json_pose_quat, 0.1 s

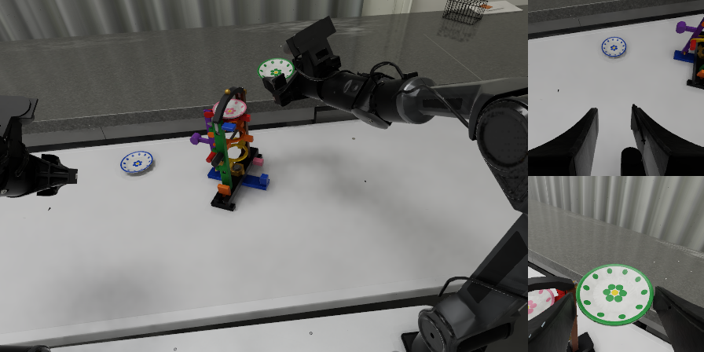R 442 -113 251, 83 50 -25, 55 -83 14, 69. L 240 263 226, 70 -5 -71, -13 -99 -6, 32. Camera -172 -31 582, 72 -4 -70, -9 -99 -4
{"right": {"position": [0.442, -0.113, 0.251], "rotation": [0.121, -0.744, -0.270, -0.600], "gripper": 0.069}, "left": {"position": [0.240, 0.263, 0.226], "rotation": [0.002, -0.922, 0.072, -0.380], "gripper": 0.032}}

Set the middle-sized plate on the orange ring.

{"right": {"position": [0.424, -0.120, 0.210], "rotation": [0.145, -0.770, -0.281, -0.555], "gripper": 0.062}, "left": {"gripper": 0.033}}
